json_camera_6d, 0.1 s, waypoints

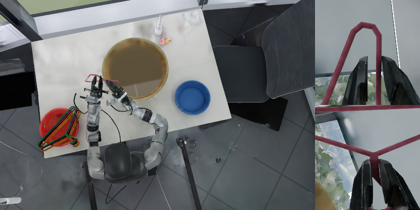R -256 -119 1208, -65 -72 -25, 38 -2 -92, 10. L -274 -127 1080, 21 -86 -46, 97 24 1, 17. Camera 1478, 0 -20 -98
{"right": {"position": [-0.256, -0.119, 1.208], "rotation": [-0.659, 0.695, -0.287, 0.383, -0.019, -0.924], "gripper": 0.010}, "left": {"position": [-0.274, -0.127, 1.080], "rotation": [-0.105, 0.450, -0.887, 0.971, 0.238, 0.006], "gripper": 0.017}}

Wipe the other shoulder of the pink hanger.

{"right": {"position": [-0.256, -0.119, 1.208], "rotation": [-0.656, 0.695, -0.294, 0.385, -0.027, -0.923], "gripper": 0.000}, "left": {"position": [-0.266, -0.127, 1.080], "rotation": [-0.106, 0.457, -0.883, 0.968, 0.250, 0.013], "gripper": 0.017}}
